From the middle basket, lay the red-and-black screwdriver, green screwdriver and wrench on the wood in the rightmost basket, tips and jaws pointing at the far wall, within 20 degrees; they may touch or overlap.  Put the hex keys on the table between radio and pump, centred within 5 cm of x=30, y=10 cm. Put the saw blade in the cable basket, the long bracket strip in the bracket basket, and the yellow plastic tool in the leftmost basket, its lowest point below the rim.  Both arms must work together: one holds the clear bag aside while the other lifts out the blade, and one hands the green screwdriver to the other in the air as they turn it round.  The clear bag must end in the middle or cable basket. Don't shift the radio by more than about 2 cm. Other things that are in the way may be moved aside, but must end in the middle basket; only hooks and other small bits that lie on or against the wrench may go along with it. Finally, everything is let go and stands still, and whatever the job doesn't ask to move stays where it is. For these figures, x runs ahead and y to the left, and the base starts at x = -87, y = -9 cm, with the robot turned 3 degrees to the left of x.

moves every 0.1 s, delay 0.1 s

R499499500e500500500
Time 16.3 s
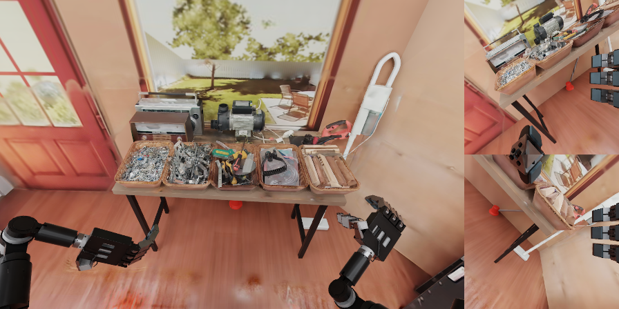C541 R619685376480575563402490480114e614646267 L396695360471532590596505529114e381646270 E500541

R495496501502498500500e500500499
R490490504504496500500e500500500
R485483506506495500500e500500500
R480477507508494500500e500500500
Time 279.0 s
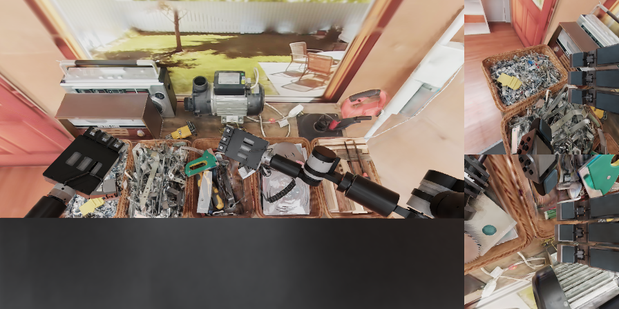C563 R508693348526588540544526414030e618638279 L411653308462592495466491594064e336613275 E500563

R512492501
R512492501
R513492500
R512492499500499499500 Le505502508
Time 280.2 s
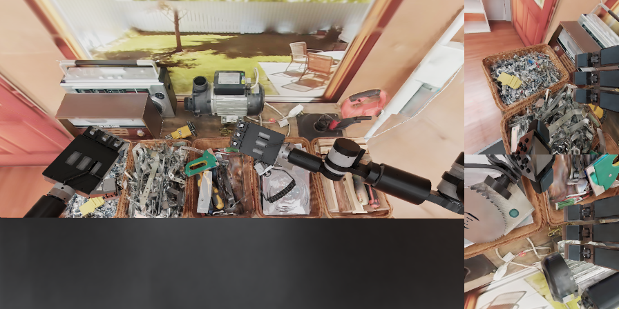C563 R519684347527588540547525415045e635631287 L411653308463593494466492594075e338613279 E500563

R505496500
R505497500
R505497500
R504497500500500499500
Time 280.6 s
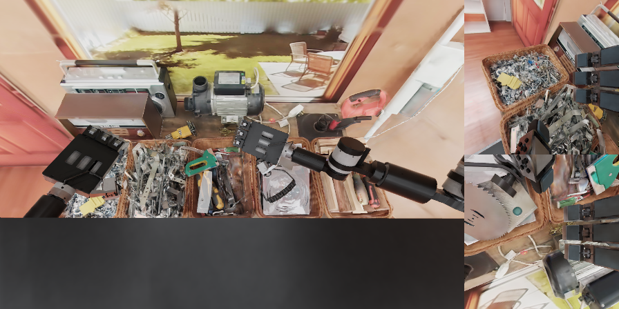C563 R521682347527588540547525415045e637630288 L411652309463593495466492593075e339614282 E500563

R503498500
R503498500 Le505501509
R503498500 Le506501510
R503498500
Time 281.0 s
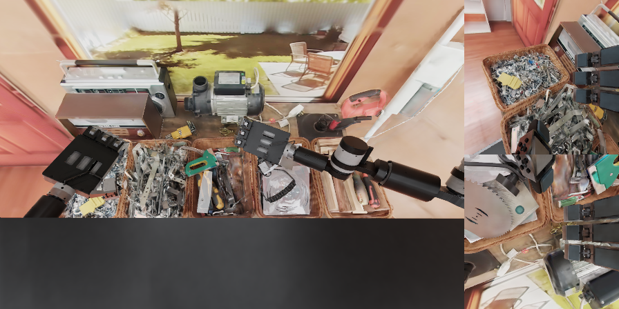C563 R523681347527587540547524415045e639628289 L411653309463593494466492593075e340614283 E500563

R503499500
R502499500
R502499500
R502498500
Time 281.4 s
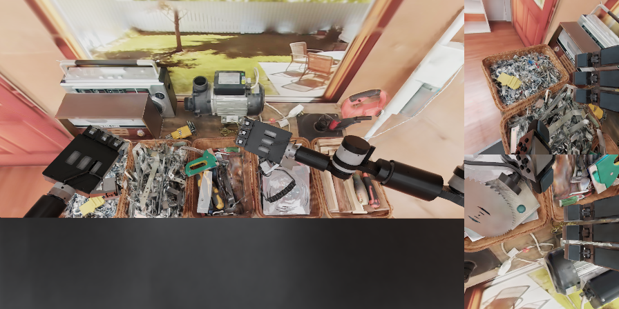C563 R524680347527587540547524415045e640628289 L411653309463593495465492593075e341614284 E500563

R502498500500499500500 Le505501508
R502499500 Le506501510
R503499500
R503499500
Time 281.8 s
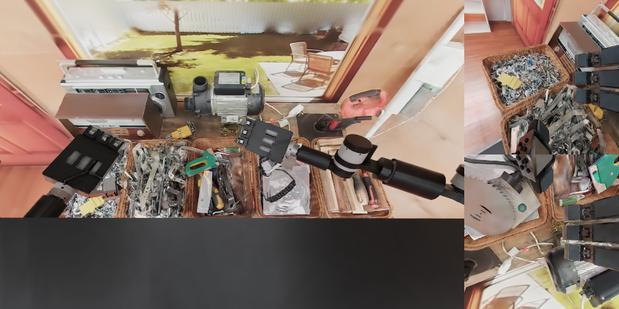C563 R525680347527587541548524416045e641627290 L411653309463593494465492593075e342614286 E500563

R502499500
R502498500
R502499500
Le504500506
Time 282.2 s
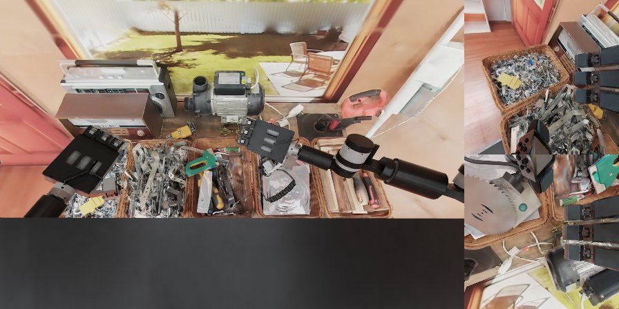C563 R525679347527587541548524416045e642626290 L411653309463593495465492593075e342614287 E500563

Le504500506
hold
hold
hold
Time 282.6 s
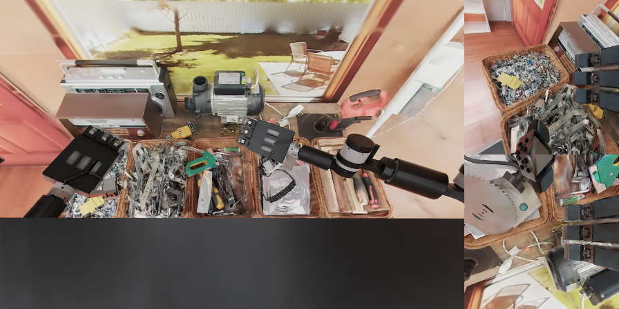C563 R525679347527587541548524416045e642626290 L411653309463593494465492593075e344614288 E500563

L503502501501501501500e502502500
L509506504503501501500e508507499
L519510508505501501500e515514498
L528513512506501502500e524520496
L535516516508500502500e531524494
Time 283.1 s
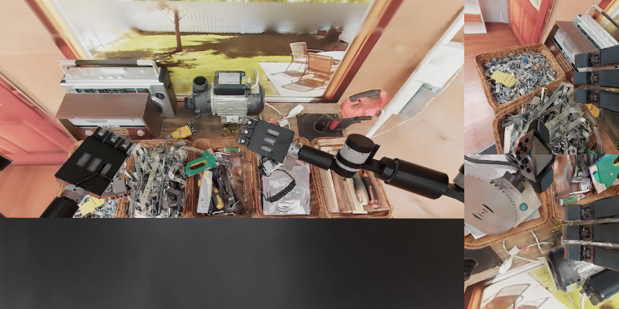C563 R525679347527587541548524416045e642626290 L417656311461592500467486593075e348619287 E500563

L540518520509498503500e538526492
L545518523508497505500e545527490
L547518524506496505500e549524489
L548518525505495505500e554522488
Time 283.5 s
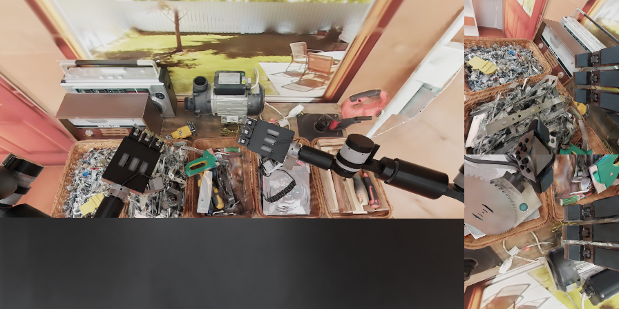C563 R525679347527587541548524416045e642626290 L434664320455589510465472590075e365629283 E500563

L546517524503493507500e556518486
L543516521500492507500e558514485
L539516517497493507500e555508485
L535516512496494506500e552504486
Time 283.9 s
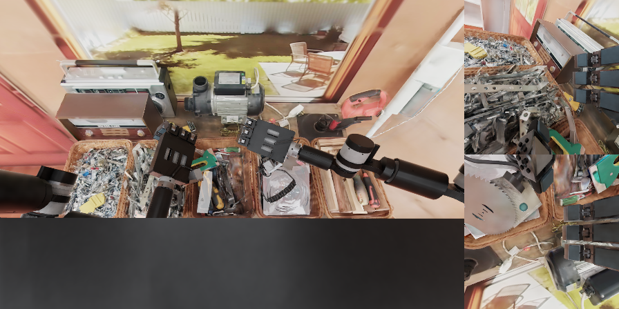C563 R525679347527587541548524416045e642626290 L452671330444583507460466585075e388636278 E500563

L531516508495494506500e548500486
L526514503493495506500e543498487
L521512501493496505500e535496489
L514509499495497503500e524496492
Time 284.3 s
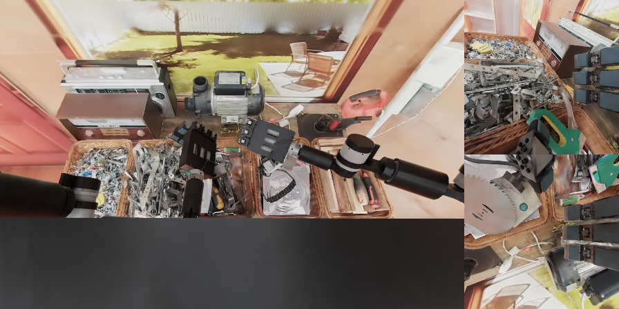C563 R525679347527587541548524416045e642626290 L464678333437577496456468584075e407636272 E500563

L508505498497498501500e514497496
L503501499e505499499
hold
hold
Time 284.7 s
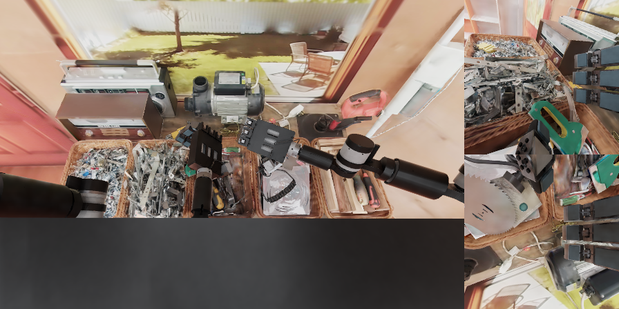C563 R525679347527587541548524416045e642626290 L467679333435576492455471584075e413635270 E500563

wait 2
L500501500
L500502501
L500502501
L500503500
L500503500
L500502501
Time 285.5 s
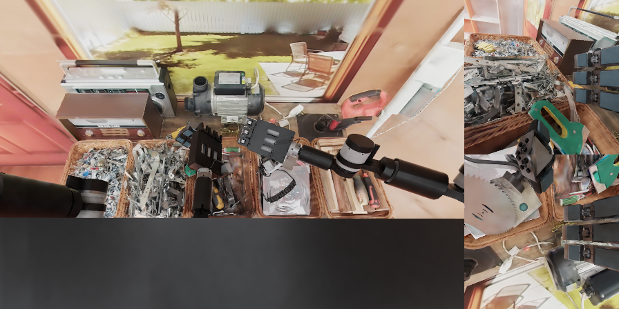C563 R525679347527587541548524416045e642626290 L467681333435576491455471584075e413635271 E500563

L500502501500501499500
L500502500
L500502500
L500503501
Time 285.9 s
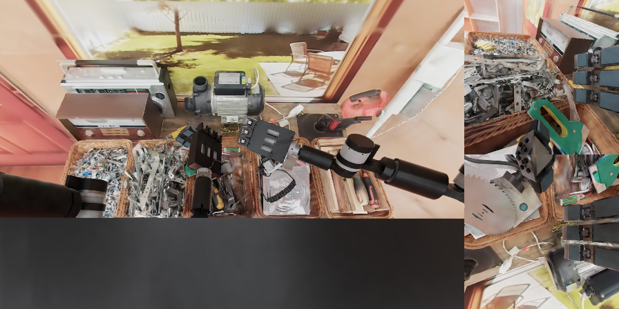C563 R525679347527587541548524416045e642626290 L467681334436576492455471584075e412636271 E500563

L500503501
L500502500
L500502500
L500502500
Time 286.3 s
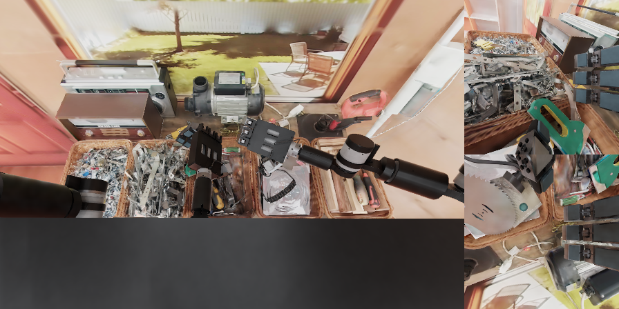C563 R525679347527587541548524416045e642626290 L467682334436576492455471585075e412636271 E500563

L499502500500501499500
L499502501
L500503501
L500503500
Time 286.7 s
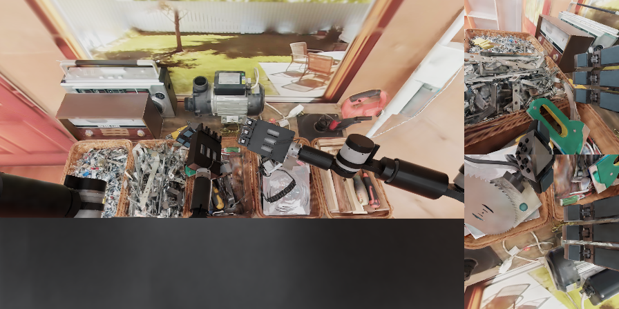C563 R525679347527587541548524416045e642626290 L467683334437577492455472585075e411636271 E500563

L500502500
L500502500
L500502501
L500502501500500499500
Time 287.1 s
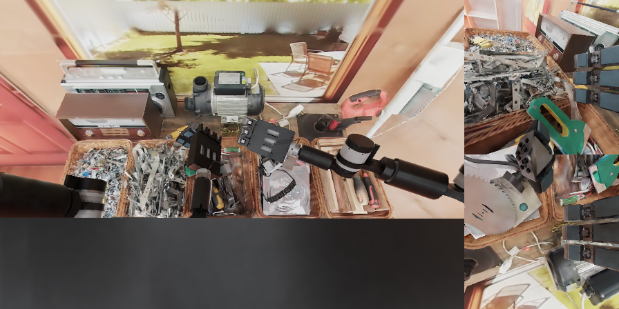C563 R525679347527587541548524416045e642626290 L467684334437577492455472585075e411636271 E500563

L500503500
L500503500
L500502500
L500502500499501499500
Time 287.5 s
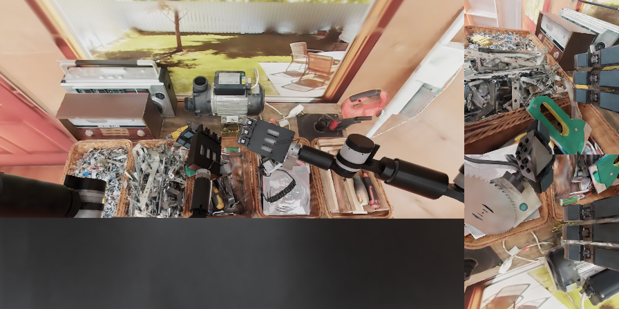C563 R525679347527587541548524416045e642626290 L467685335437577492455472585075e411636271 E500563

L500502501
L499503501
L499503500
L500502500
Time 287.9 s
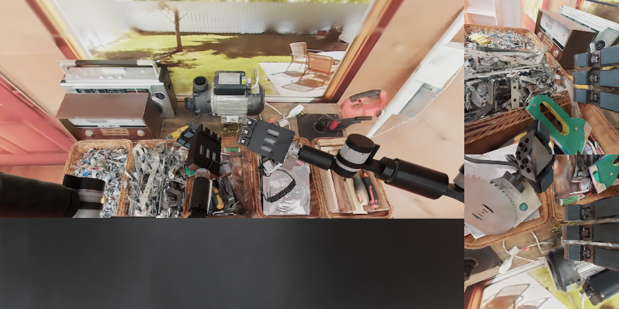C563 R525679347527587541548524416045e642626290 L467686335438578492456473585075e410636271 E500563

L500502501
L500502501
L500502500
L500503500
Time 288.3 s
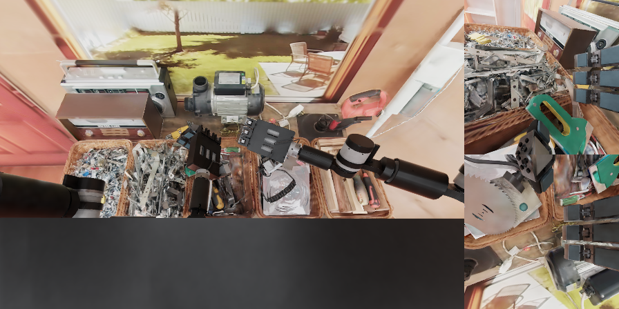C563 R525679347527587541548524416045e642626290 L467687335438578492456473585075e410636271 E500563

L500503501500501499500
L500502501
L499502500
L500502500
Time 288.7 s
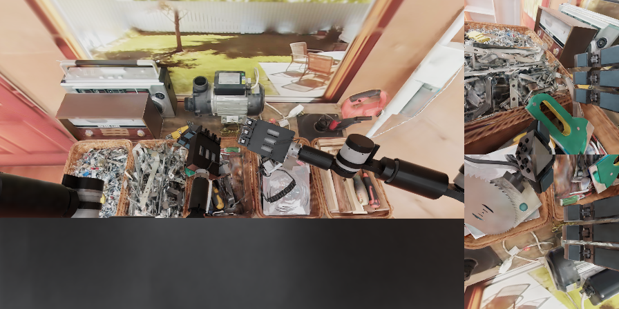C563 R525679347527587541548524416045e642626290 L466688335438578493456474586075e410636272 E500563

L500503500
L500503500
L500502501
L500502501500500499500
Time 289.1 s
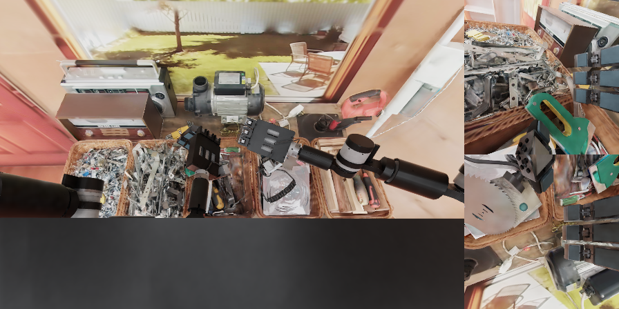C563 R525679347527587541548524416045e642626290 L466689335438578493456474586075e409636272 E500563

L500502500
L500502500
hold
L500502500
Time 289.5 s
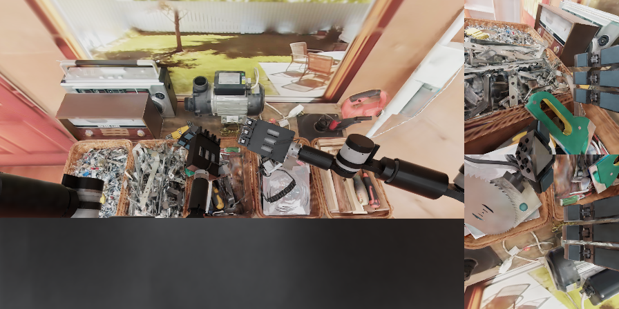C563 R525679347527587541548524416045e642626290 L466690336439579493456474586075e409636272 E500563

L500503500
L500503500
L500502500
L500502500
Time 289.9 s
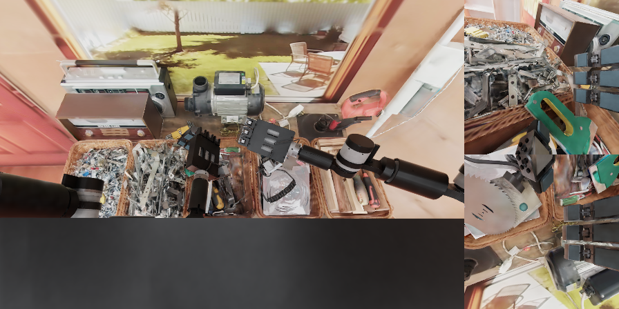C563 R525679347527587541548524416045e642626290 L466691336439579493456474586075e409636272 E500563

L500502500
L500502500
L500503500
L500503500
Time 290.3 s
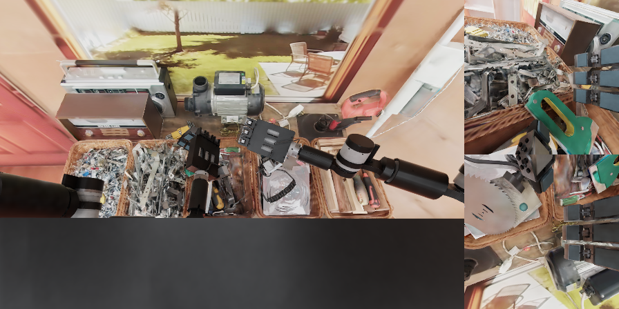C563 R525679347527587541548524416045e642626290 L466692336439579493456474586075e409636272 E500563

L500502501
L500502501
L500502500
L500502500
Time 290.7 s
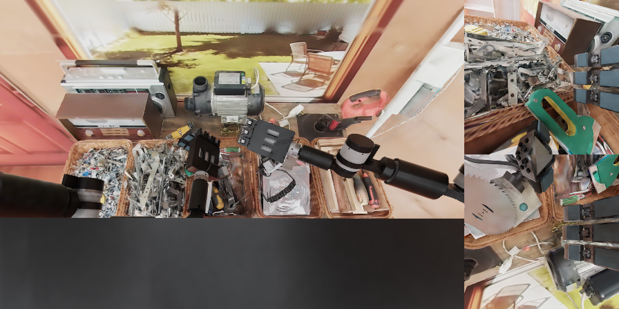C563 R525679347527587541548524416045e642626290 L466693336439579493456474586075e410636272 E500563

L500502500
L500502500
L500502500
L500502500
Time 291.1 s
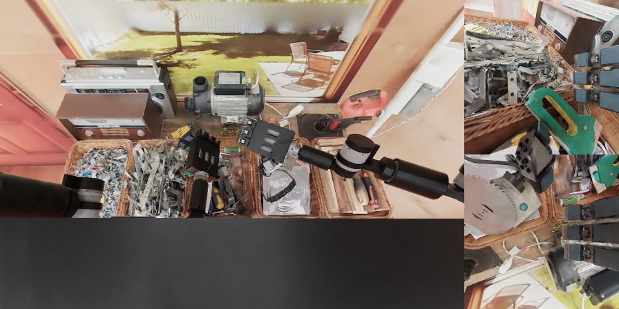C563 R525679347527587541548524416045e642626290 L466694336439579493456474586075e410636272 E500563

L500502500
L500502500
L500502500
L500503500
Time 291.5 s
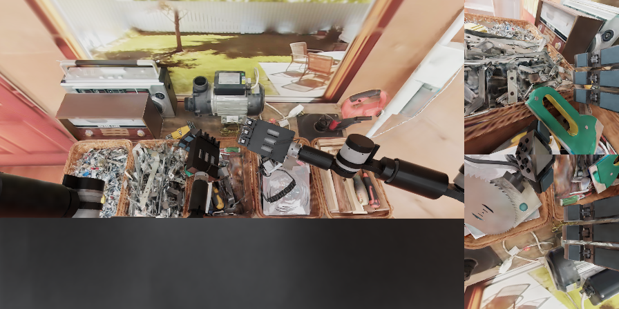C563 R525679347527587541548524416045e642626290 L465695336439579493456474586075e410636271 E500563

L500503500
L500502500
L500502500
L500502500
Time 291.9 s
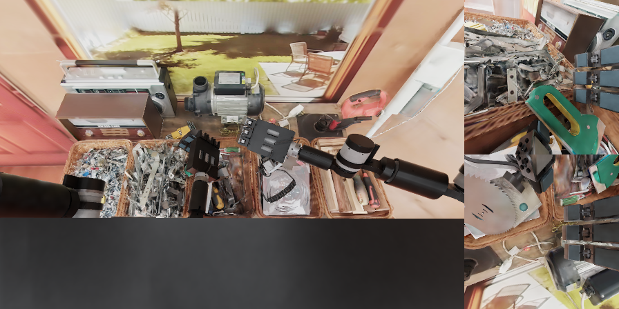C563 R525679347527587541548524416045e642626290 L465696336439579493456474586075e410636271 E500563

L500502500
L500502500
L500503500
L500503500
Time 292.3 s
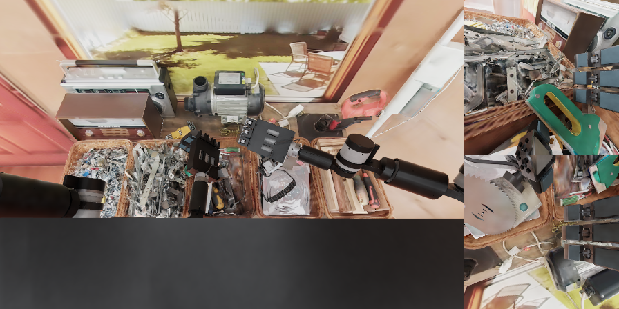C563 R525679347527587541548524416045e642626290 L465697336439579493456474586075e410636271 E500563

L500502500
L500502500
hold
L500500500
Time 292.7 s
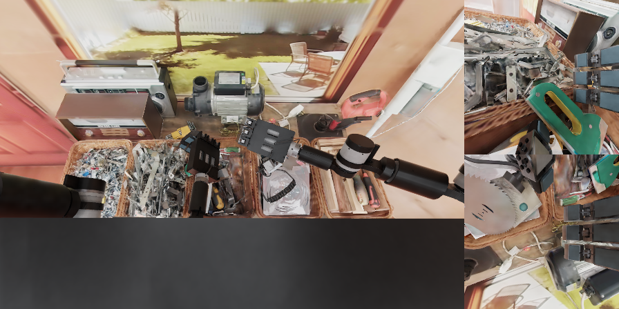C563 R525679347527587541548524416045e642626290 L465697336439579493456473586075e411636271 E500563

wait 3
L499500500500500500489
L499500501500500500489
L499500502
hold
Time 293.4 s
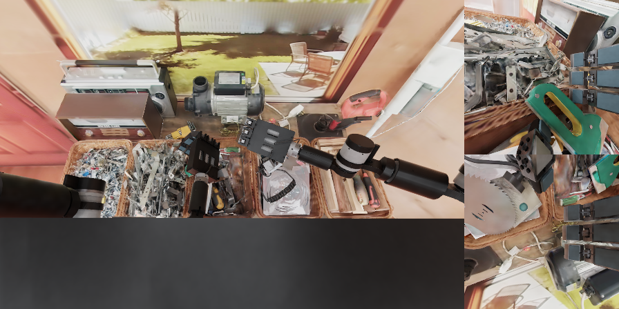C563 R525679347527587541548524416045e642626290 L465698336439579493456474586064e410636271 E500563

L499500501500501500491
L498500502500501500490
L499500502500500500489
L500501501500500500488
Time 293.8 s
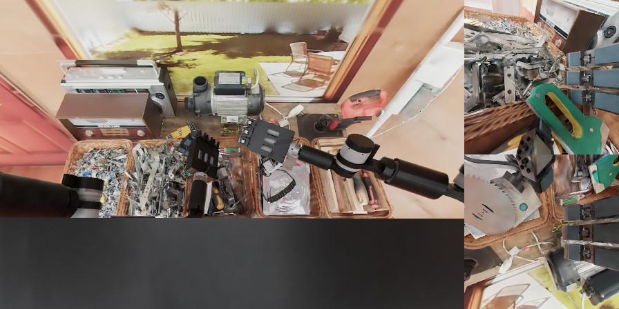C563 R525679347527587541548524416045e642626290 L465698337439579493456474586047e410636272 E500563

hold
hold
hold
hold
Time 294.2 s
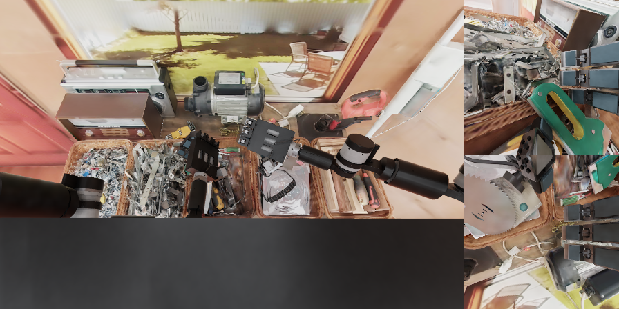C563 R525679347527587541548524416045e642626290 L465698337439579493456474586041e409636272 E500563

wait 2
L499499500500500500493
L500499500500500500493
L501495499
L501492499
L501485498
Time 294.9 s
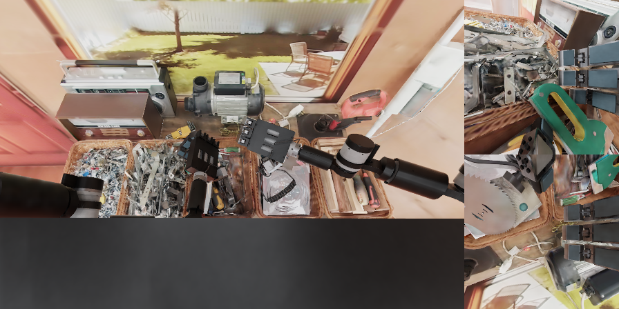C563 R525679347527587541548524416045e642626290 L465697337439579493457474586035e409636272 E500563

L501480497
L501476496
L500474495
L500485497
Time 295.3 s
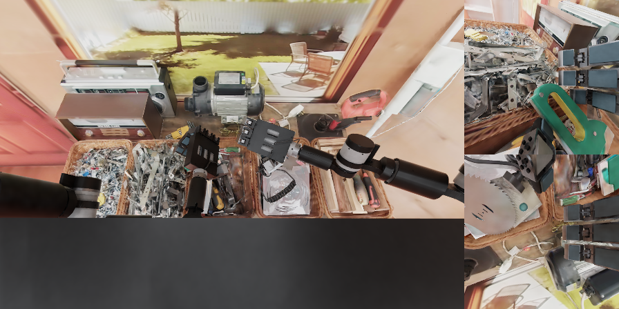C563 R525679347527587541548524416045e642626290 L465688336439579493457474586034e407636272 E500563

L500498500
hold
hold
hold
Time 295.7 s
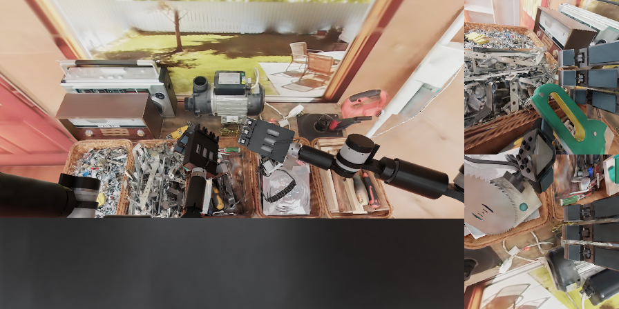C563 R525679347527587541548524416045e642626290 L465686335439579493456474586034e406637272 E500563

hold
L496484497
L492469494
L485466492
L479469491
L474473490
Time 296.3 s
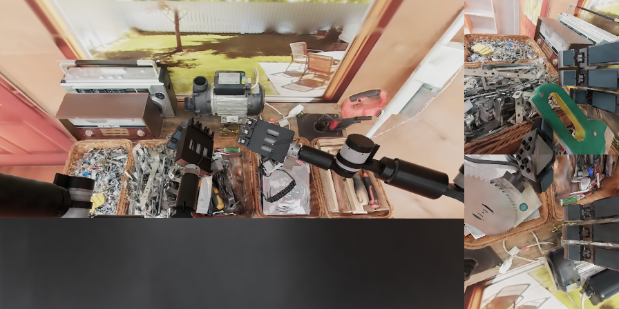C563 R525679347527587541548524416045e642626290 L460673333439579493457474586034e401637273 E500563

L471475489
L469475489
L469476489
L469475489
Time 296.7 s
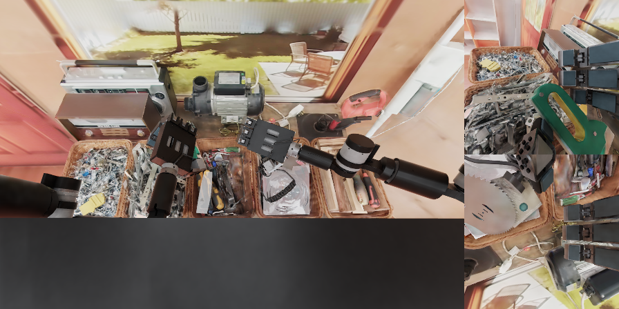C563 R525679347527587541548524416045e642626290 L448662328439579493456474586034e391638273 E500563

L469476489
L469475489
L469475489
L482486493
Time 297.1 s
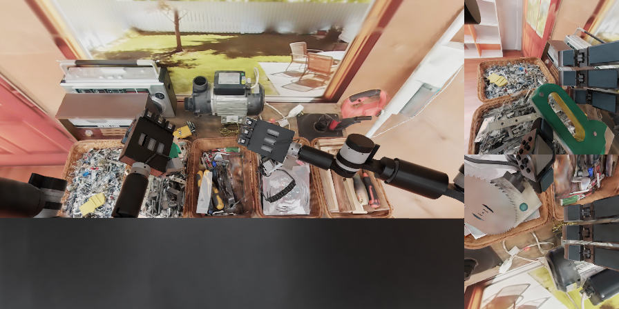C563 R525679347527587541548524416045e642626290 L435651323439579493456474586034e382637273 E500563

L496498498
hold
hold
hold
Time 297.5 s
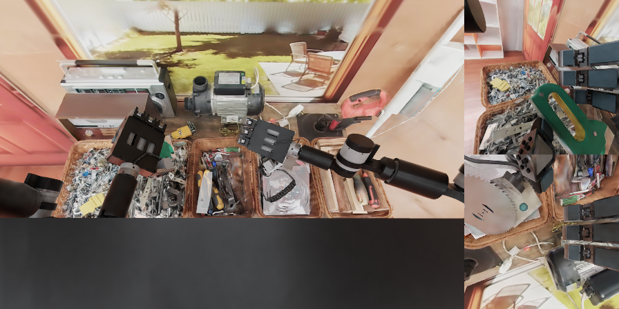C563 R525679347527587541548524416045e641626290 L431649322439579493456474586034e379637273 E500563

R496499503501500500500e496501502
R487498511503499501500e487504505
R475498520505497502500e476508507
R464500525506495502500e465511509
R457504525505494501500e456511509
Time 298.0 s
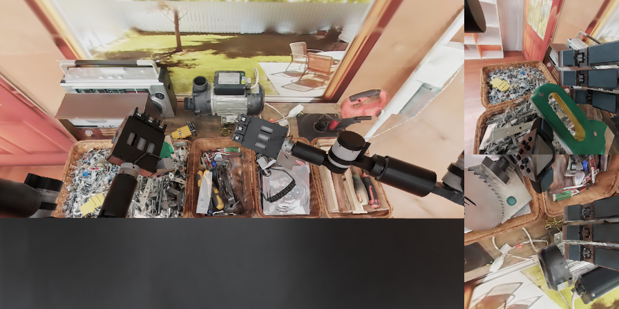C563 R518679353524586545550529418045e634629292 L431649322439579493456474586034e379637273 E500563

R452508519505492499500e450511507
R453517513504490496500e446509505
R454524501500489495500e444506503
R458528491498489493500e446503500
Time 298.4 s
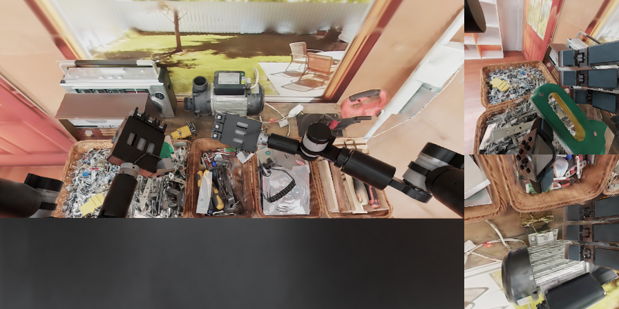C563 R499685360520583552560531427045e614632295 L431649322439579493456474586034e379637273 E500563

R464530483496490491500e450500498
R472528480496490491500e458498497
R480522481496492493500e468497497
R489513486497496496500e481498497
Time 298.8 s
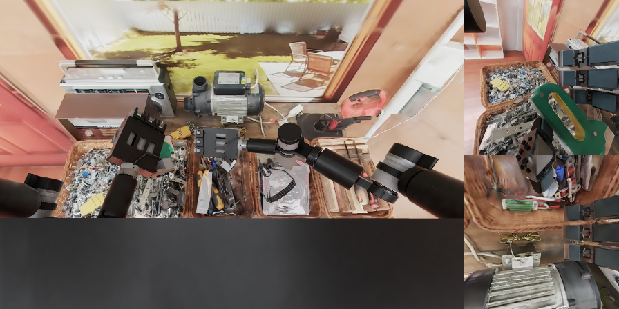C563 R486697353523583550573519435045e595633294 L431649322439579493456474586034e379637273 E500563

R495504494e493499499
hold
hold
hold
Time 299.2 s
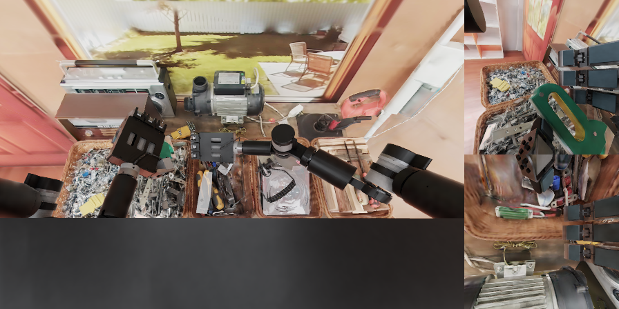C563 R484699351524584549575516436045e591632294 L431649322439579493456474586034e379637273 E500563

hold
R501506500500500500475
R501512500500500500475
R500514499
R500510498
R500510498499500500491
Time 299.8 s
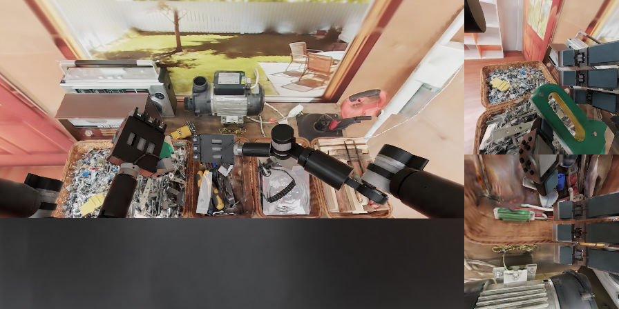C563 R485704352524583550575516436020e588632293 L431649322439579493456474586034e379637273 E500563

R500511500500500500490
R499510499
R499507499
R499506499
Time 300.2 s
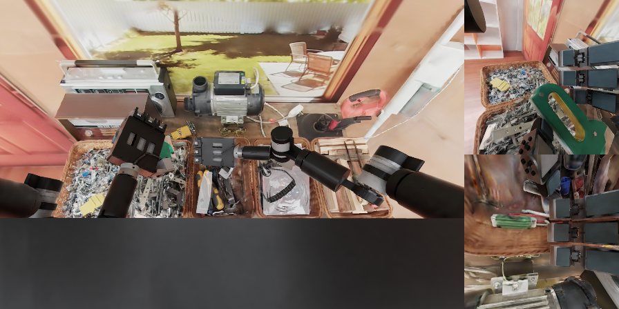C563 R485708351524583549575516436009e585632292 L431649322439579493456474586034e379637273 E500563

R500508500
R500507500
R500504499
R502504499
